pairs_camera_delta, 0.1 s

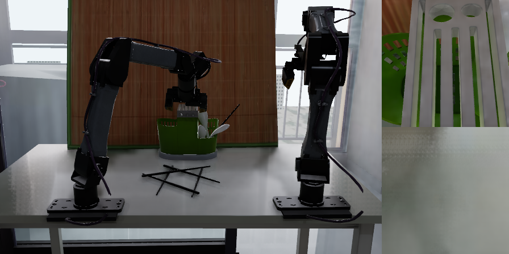R 372 -136 1234, -3 75 66, 100 1 2, 93. L -17 -67 1361, -2 52 85, 100 5 -1, 92. Camera 483, 0 -97 -26

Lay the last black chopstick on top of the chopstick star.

R: position x=+0 y=+0 z=+0 | L: position x=+26 y=-52 z=-21 rotation rx=+5.1 ry=+4.5 rz=-0.2 grip=+1
